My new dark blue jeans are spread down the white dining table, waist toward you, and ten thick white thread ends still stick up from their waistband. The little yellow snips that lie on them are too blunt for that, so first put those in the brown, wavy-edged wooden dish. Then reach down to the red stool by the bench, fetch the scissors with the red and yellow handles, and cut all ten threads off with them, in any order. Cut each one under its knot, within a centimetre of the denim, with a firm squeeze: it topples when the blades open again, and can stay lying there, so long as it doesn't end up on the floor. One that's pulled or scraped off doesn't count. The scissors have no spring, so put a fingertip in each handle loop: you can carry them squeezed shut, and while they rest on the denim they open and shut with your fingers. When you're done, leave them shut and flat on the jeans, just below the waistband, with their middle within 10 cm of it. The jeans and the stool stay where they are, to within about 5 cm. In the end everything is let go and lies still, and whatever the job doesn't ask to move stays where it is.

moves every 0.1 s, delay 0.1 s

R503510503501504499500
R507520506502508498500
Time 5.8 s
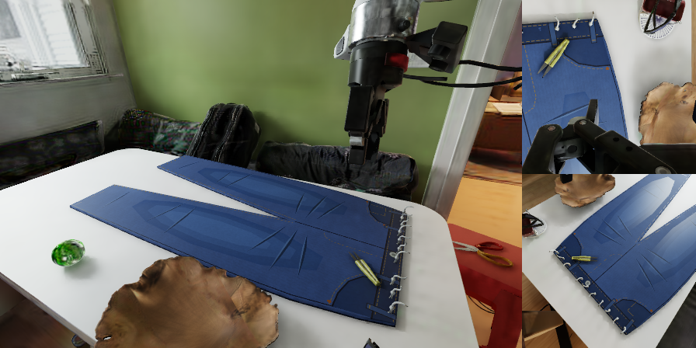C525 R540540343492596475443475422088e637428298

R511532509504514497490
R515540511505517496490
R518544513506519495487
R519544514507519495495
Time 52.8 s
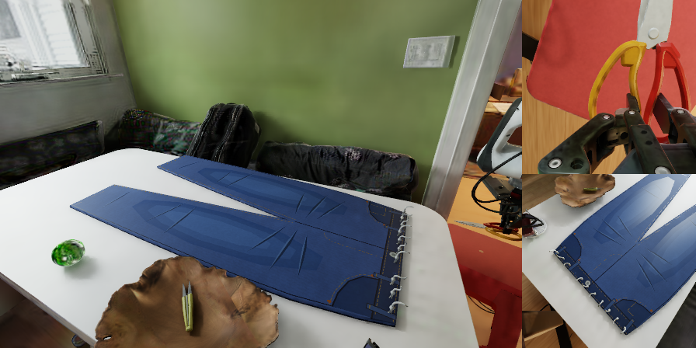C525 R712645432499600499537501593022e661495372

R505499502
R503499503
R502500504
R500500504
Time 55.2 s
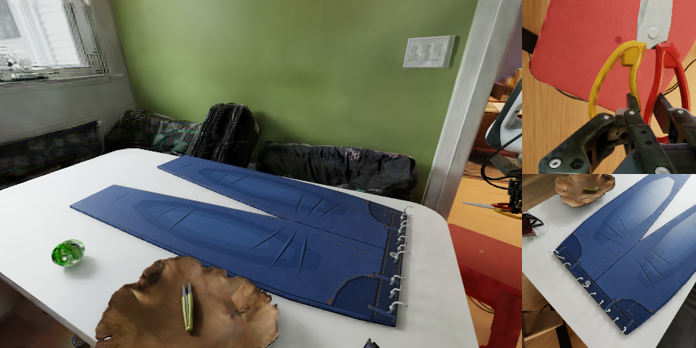C525 R716620437500600501536499593022e657480368

R484435483498501500490
R476431486
R467427490
R459435492498496499490
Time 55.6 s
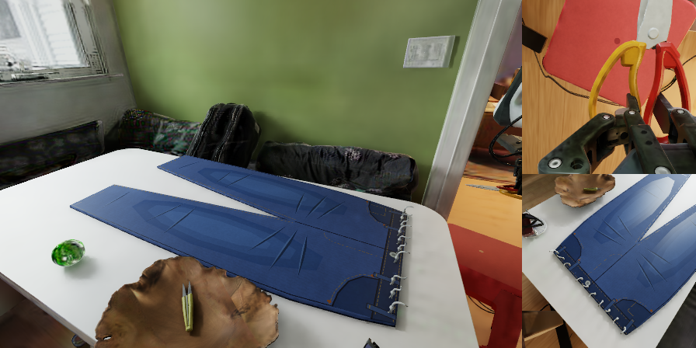C525 R713605436500600501535499594022e653469363

R456446493498490499490
R454460492498484499490
R455470492498480499490
R455478494498478499490
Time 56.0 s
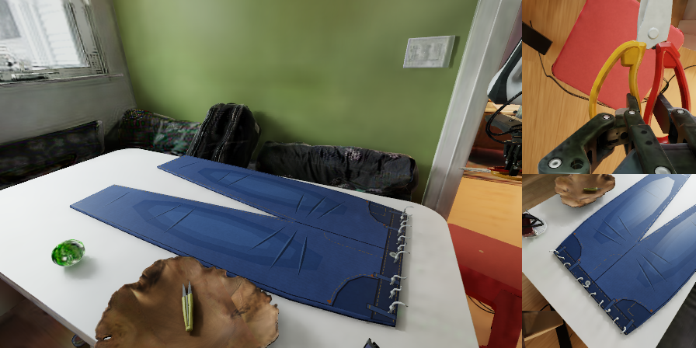C525 R701590439500600501524499597022e647458356

R454482496498477499490
R452486498499477499490
R451489500499478499490
R450492501499478499490
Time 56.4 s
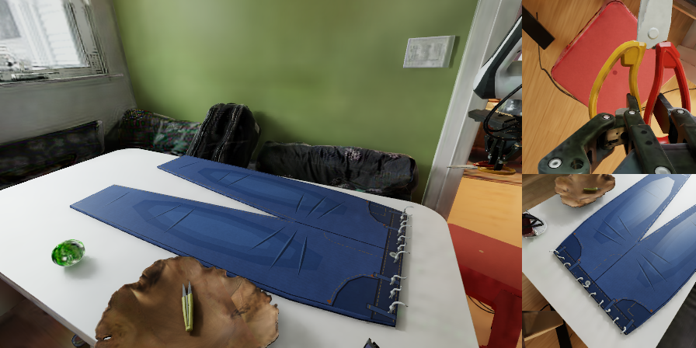C525 R688586441500600500502500600022e643454353

R451493502500479499490
R452494502500479499490
R453494503500479499490
R454494503500479499490
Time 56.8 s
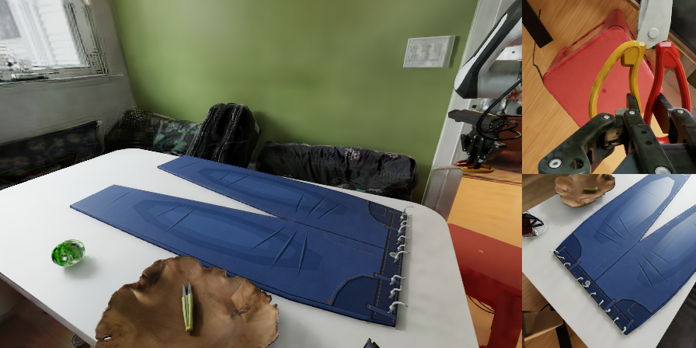C525 R670586444499600499479500598022e639453352

R454493504501479499490
R454493504501479499490
R454493505501479498490
R454493504501479498490
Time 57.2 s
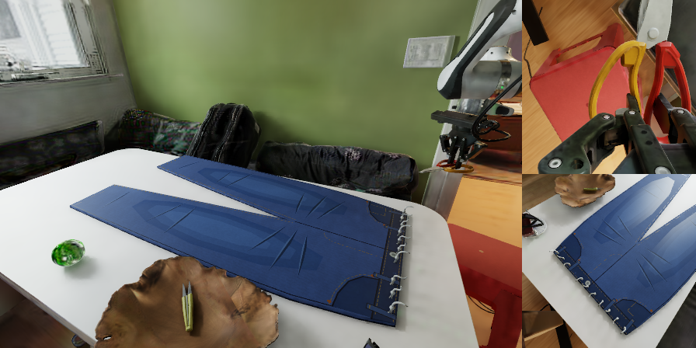C525 R656586445498600499460500592022e635453351

R454493503501479498490
R454494500501478498490
R454493498502478498490
R454493496502478498490
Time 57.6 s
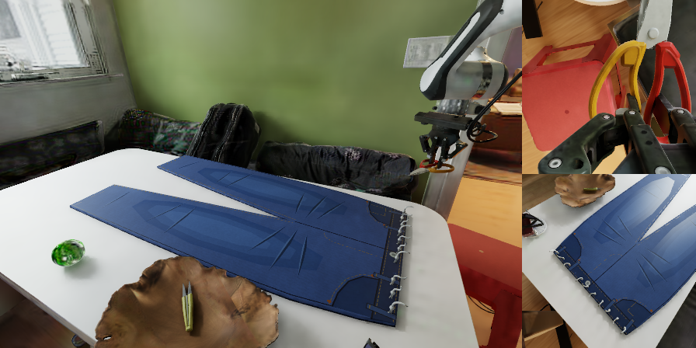C525 R643586446499600498444501583022e632453350

R454493495502479499490
R455493493502479499490
R456493491502479498490
R456493489502478498490
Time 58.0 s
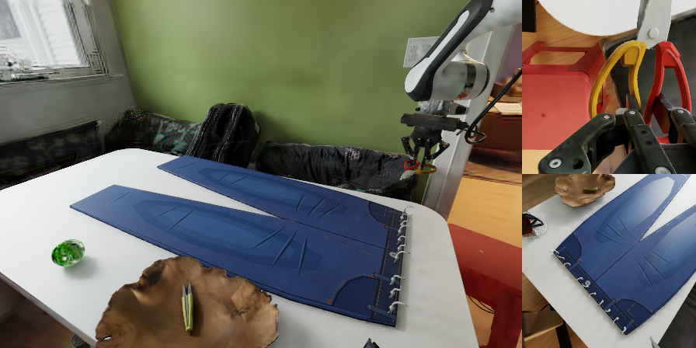C525 R626586444498600498426500568022e628453348

R456494487503478498490
R456494484503479499490
R457494482503479499490
R458493480503479499490
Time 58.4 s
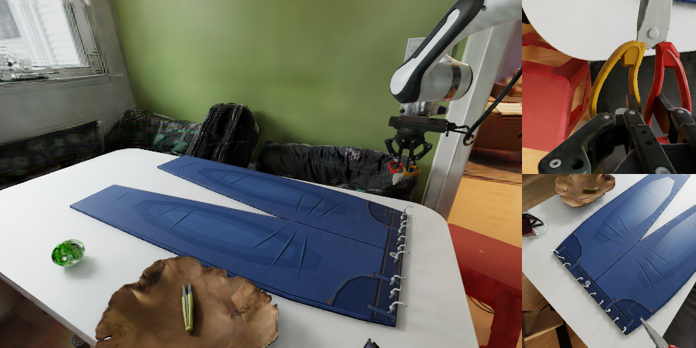C525 R612586441499600498414500551022e625452347

R458493480503479498490
R458493479503479498490e490490484
R458493479503479499490
R459494478503479499490
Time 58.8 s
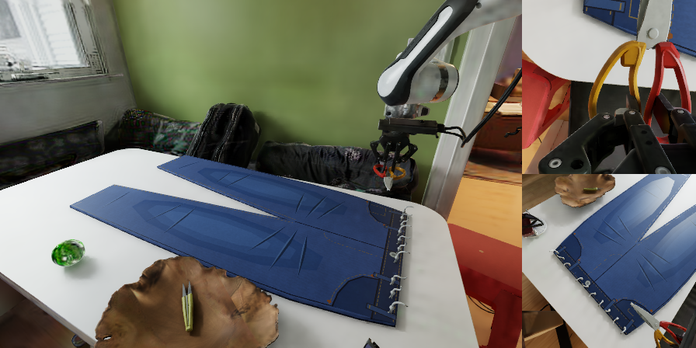C525 R598586436499600497406500533022e622451344

R460494478503479499490
R461495477503479499490
R461495476503478499490
R462495473503478499490
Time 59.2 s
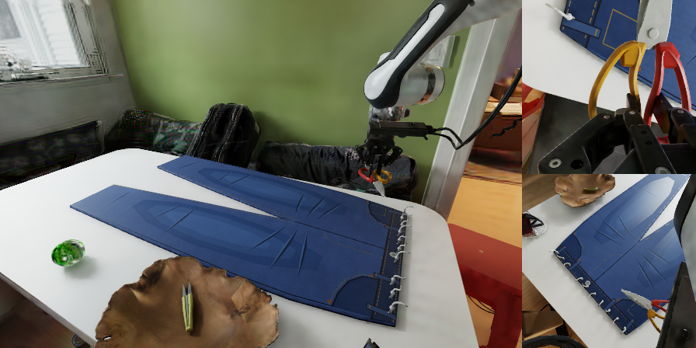C525 R586587431499600497401500516022e619451342

R463495472503478499490
R464496470504478499490
R465496469504478500490
R467496467504478500490
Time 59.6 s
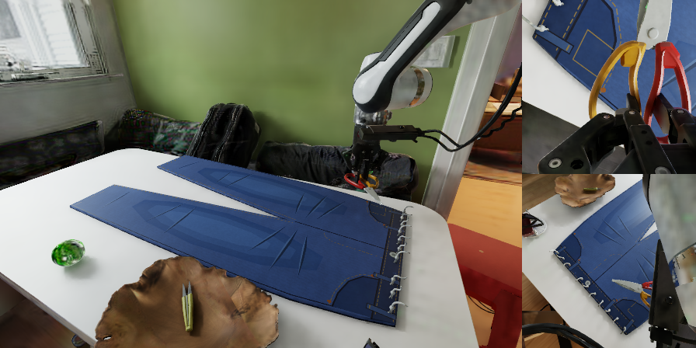C525 R573587423500600497400500495022e616451340

R468497466503478500490
R470497465503478500490
R470497464504479500490
R472497463504479500490
